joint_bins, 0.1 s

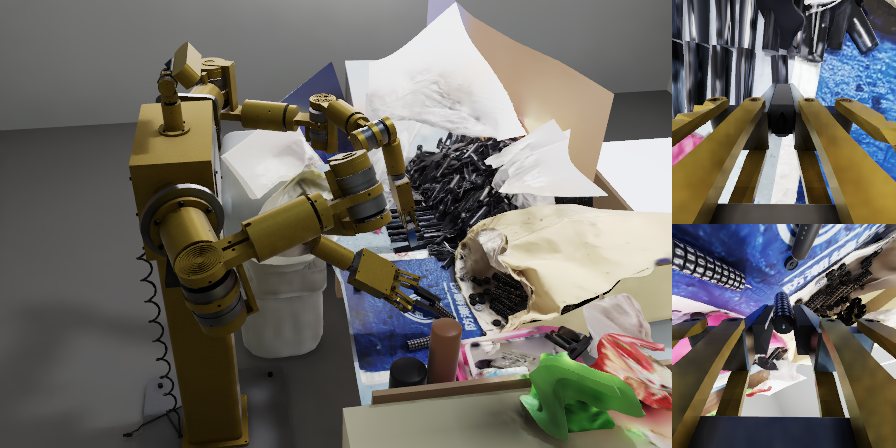R joints 11 92 -28 -104 52 99 -18, 519 -237 86, 83 -11 -55, 38 83 41, 19. L joints -1 97 -2 -46 -75 89 -75, 551 103 35, 24 3 -97, 11 -99 0, 0. Camera 111 -1490 1211, 11 82 -56, 99 -14 0

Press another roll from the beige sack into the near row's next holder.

128 137 125 130 137 129 106 0 126 127 127 124 128 131 126 52
